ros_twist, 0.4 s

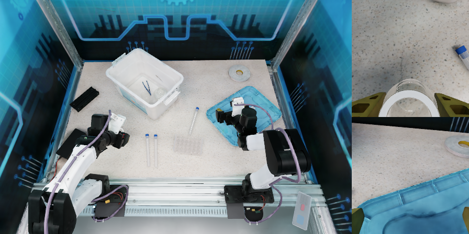R 382 -253 86, 90 20 -38, 23 -97 3, 93. L 241 250 82, 53 -22 -82, -39 -92 0, 43. Camera -169 0 953, 50 0 -87, 0 -100 0

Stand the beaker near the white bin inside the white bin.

right_twist: {linear: {x: 0.000, y: 0.000, z: 0.000}, angular: {x: 0.00, y: 0.00, z: 0.00}}
right_gripper: {position: 0.093}
left_twist: {linear: {x: 0.046, y: 0.005, z: 0.118}, angular: {x: -0.10, y: 0.04, z: 0.32}}
left_gripper: {position: 0.027}
